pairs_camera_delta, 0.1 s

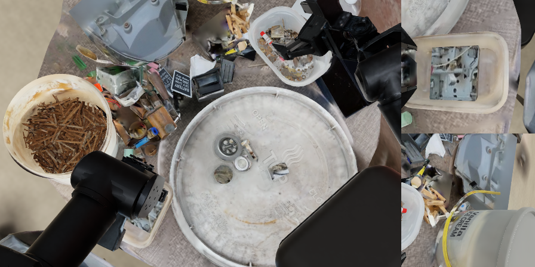R 182 -235 1122, -64 -29 71, 58 -79 20, 107. L -110 121 1128, 13 15 98, -90 -41 18, 43. Camera 1202, 0 -23 -97

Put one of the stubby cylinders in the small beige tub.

L: position x=+0 y=-2 z=+0 rotation rx=+0.2 ry=+0.0 rz=+0.2 grip=-14
